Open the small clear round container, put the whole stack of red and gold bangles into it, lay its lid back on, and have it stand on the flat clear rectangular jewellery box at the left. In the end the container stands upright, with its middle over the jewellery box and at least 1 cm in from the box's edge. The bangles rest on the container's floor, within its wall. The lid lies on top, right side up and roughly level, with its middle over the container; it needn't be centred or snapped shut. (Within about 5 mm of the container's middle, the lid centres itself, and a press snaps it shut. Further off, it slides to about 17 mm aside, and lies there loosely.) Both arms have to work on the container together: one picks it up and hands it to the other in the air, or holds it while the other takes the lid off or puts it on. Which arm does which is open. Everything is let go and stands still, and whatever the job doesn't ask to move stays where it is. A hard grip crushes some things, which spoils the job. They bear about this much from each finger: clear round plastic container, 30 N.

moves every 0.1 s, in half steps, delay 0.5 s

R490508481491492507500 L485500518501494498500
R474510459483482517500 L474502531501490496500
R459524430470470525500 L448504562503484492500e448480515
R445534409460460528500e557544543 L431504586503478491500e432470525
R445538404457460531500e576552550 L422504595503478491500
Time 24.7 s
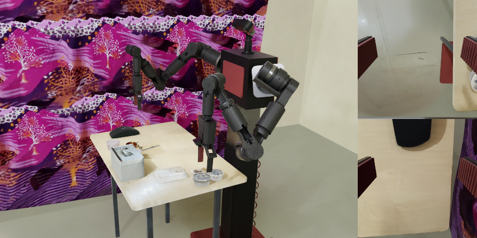C520 R432684787498600501466499594087e468653826 L523683580498600499469500595087e568655568

R448536407456462533500 L418504598505476491500
R459532411456468540500 L417504602505474491500
R469530415456472542500 L417504602505474491500e429464558
R478528418459474545500 L417504602505474491500e434458555
R481526421460478547500 L419502597505474491500
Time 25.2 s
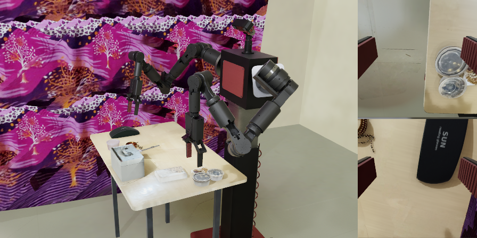C520 R423691771483595475443511581087e478661831 L510683595502600503454498589087e556652574

R488530432463484540500 L431502582503480492500
R486536444466492530500 L444502569502484494500
R486534461474498519500 L464502542501488496500
R488530473480502508500 L479502522499494496500
R491510484490502505500 L494502504
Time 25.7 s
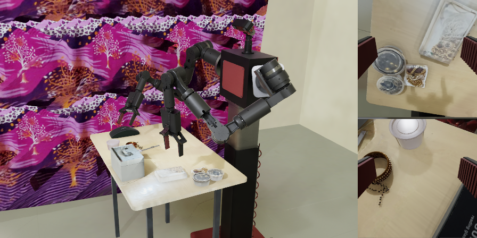C520 R413700747465568435416507554087e507675837 L488684622508599511433497574087e538645590

R494496494
R494488498 L503502492
R494488500 L502504494
R494488500 L502504494
R494488498 L501502496
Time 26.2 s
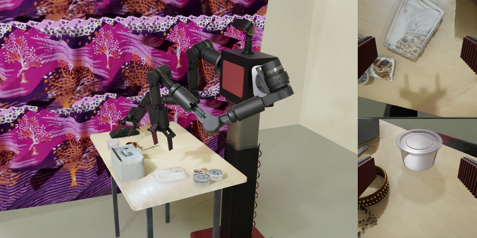C520 R411710737458544421412500547087e525680832 L477684636511598515424499565087e530638600

R496492499
R496496501
hold
hold
hold
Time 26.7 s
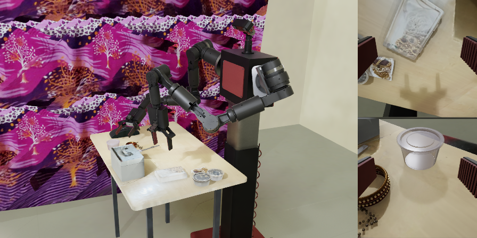C520 R411710736457543421412501548087e526680832 L477684636511598515424499565087e530638601

hold
R488512481
R475524463
R466532446
R461536435
R465532437
R469526443
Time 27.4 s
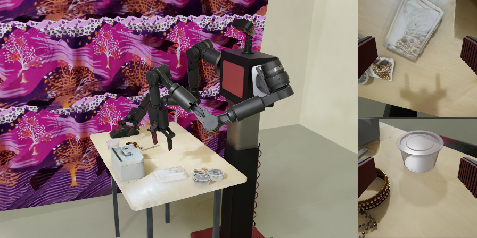C520 R410710736457543420412500548087e525680830 L477684636511598514424499565087e530638601

R477520456500500500495
R484516467501500498495
R491508482501500498495
R498500495500500500495
R500500500500500500495
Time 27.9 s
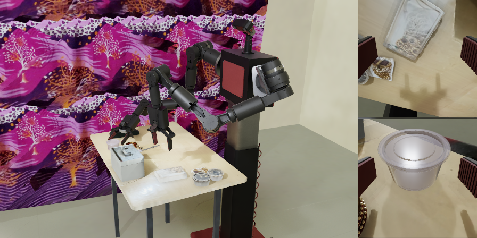C520 R401717723457543421412500548087e517680821 L477684636511598514424499565087e530638601

R499502502500500500495
R500500500500500500495
R500500500500500500495
R500500500500500500495
R500500500500500500495
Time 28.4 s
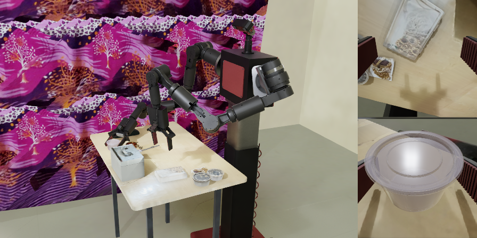C520 R398720717457543421412500548080e513680816 L477684636511598514424499565087e530638601

R500500500500500500495
R500500500500500500495
R500500500500500500495
R500500500500500500508
hold
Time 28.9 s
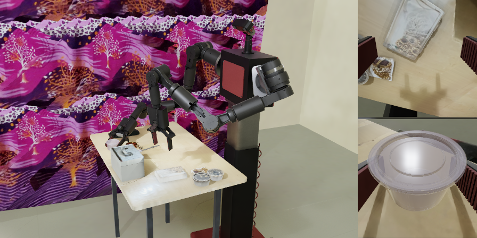C520 R398720717457543421412500548072e513680816 L477684636511598514424499565087e530638601

hold
hold
R502474505 L499502515502494501500
R506446508 L496506530504490499500
R539428499499494502500 L490512558505482498500
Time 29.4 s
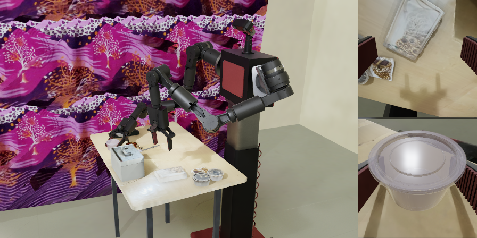C520 R398720717457543421412500548072e514680816 L477684636511598514424499565087e530638601

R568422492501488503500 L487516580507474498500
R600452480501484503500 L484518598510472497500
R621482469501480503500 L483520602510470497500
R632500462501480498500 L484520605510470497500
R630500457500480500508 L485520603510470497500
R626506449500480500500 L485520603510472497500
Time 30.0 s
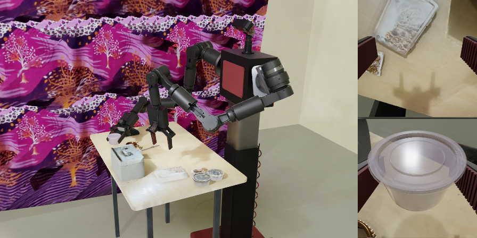C520 R403708717459542419411502546072e516680819 L476686643511598518417499556087e530639605

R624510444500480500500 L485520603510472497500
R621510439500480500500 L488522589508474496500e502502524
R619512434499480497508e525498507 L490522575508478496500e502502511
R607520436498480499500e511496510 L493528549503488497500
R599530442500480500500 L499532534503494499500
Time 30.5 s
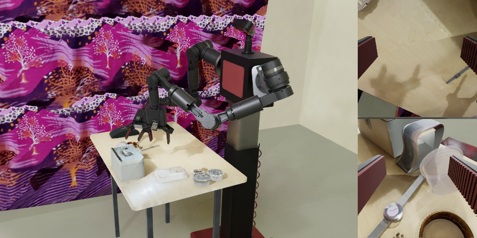C520 R433704708473543414405500530069e527681824 L472691669507596528405498530087e530642617

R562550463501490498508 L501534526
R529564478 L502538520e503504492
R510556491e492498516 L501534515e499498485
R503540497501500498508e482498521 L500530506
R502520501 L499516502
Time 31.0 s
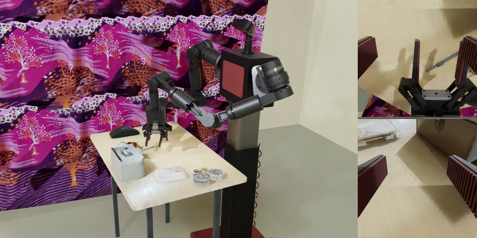C520 R463708692489542410401500512067e535680824 L469697687503594535401500510087e531643623

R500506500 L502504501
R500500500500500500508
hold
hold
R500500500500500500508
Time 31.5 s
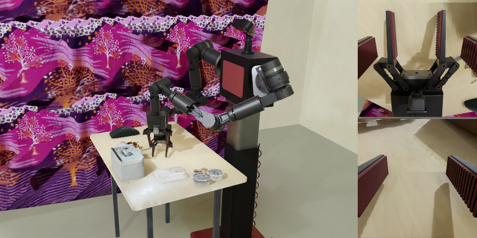C520 R469720688492543410400501510066e536680825 L469705692503593536400500510087e532644623

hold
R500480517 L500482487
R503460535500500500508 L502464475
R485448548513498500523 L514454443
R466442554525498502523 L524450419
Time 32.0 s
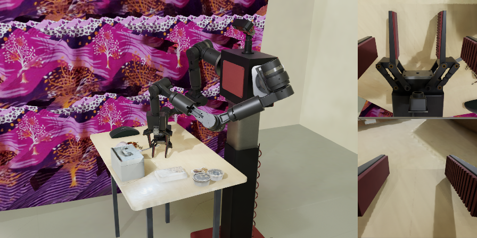C520 R469721688492543410400501510064e535680826 L469705692503593536400500509087e532645622

R438450537543498509519 L532458403e513510420
R426466523560500511506 L535464400e519510417
R413464512564498516500 L531474407
R410462508565498514500e316432373 L527478425
R413462507564502512500e335406365 L518484449
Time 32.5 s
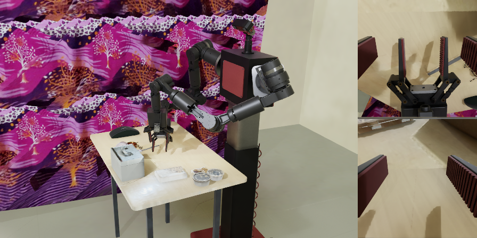C520 R468713695493548413401503510073e530679828 L471698684503594535401500510087e532645618

R414460510565504514500 L511490468
R420460510565504514500 L505494485
R422460511564506512500 L500498494
R428464511562506511500
R433466510560506511500
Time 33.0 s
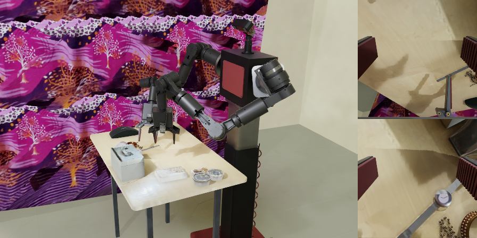C520 R450706702489586450401492509084e493670807 L479691663503594535400500510087e536647602

R446484502540504508500
R459504496524504504500
R472522496510502501500
R483528494
R491518497
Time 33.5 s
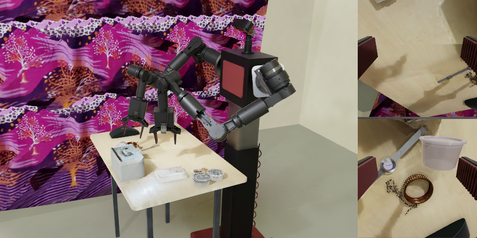C520 R429699707478597506403477505084e473641774 L480690660503594535400500510087e537648600

R498506499
hold
hold
R494520498500508500500
R489540496500514500500
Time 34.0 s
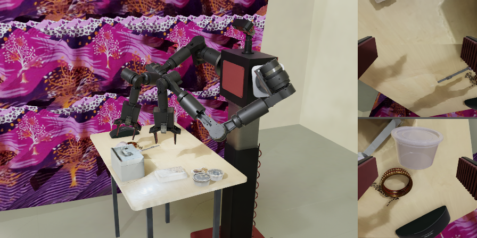C520 R421701706475595521404474502084e475626760 L480690660503594535400500510087e537648600

R489552500501510498500
R490554505501506498500
R488552511
R490550511
R492540512502500501495
R493530508500500500495
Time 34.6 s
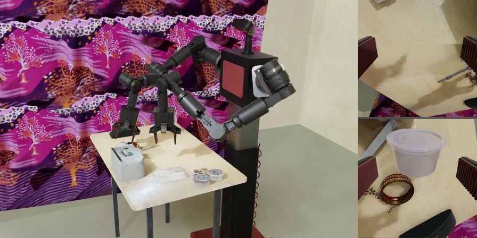C520 R419707706476595522404474508084e476624758 L480690660503594535400500510087e537648600

R497516503500500500495
R499506502500500500495
R499500502500500500495
R500500500500500500495
R501500498500500500495
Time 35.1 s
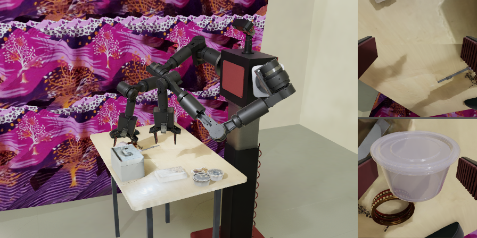C520 R416718708477594523404474510083e477623756 L480689660503594535400500510087e537648600

R501500498500500500495
R500500500500500500495
R500500500500500500495
R500500500500500500495
R500500500500500500495
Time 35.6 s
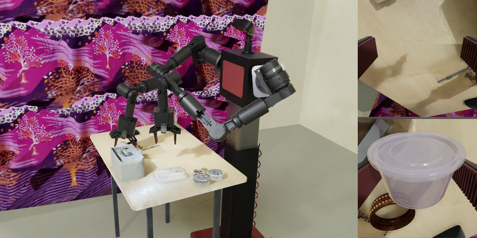C520 R416720709477595523404474510074e478624756 L480689660503594535400500510087e537648600

R500500500500500500495
R500500500500500500508
hold
hold
hold
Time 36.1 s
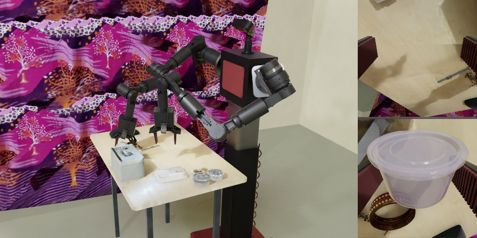C520 R416720709477595523404474510069e478624756 L480689660503594535400500510087e537648600

R509478503
R517454506
R527450507489498500500
R537456509481498500500
R545476516465494498500
R551488512448492498500
